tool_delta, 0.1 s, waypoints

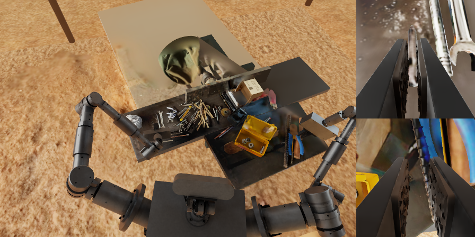R 669 1097 584, -23 96 14, 83 27 -49, 12. L -137 1220 689, -13 71 69, 98 0 18, 5. Camera 1240, 0 85 53, 100 0 0

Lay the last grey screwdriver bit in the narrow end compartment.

R501501498500500500499 L512501490500501500495
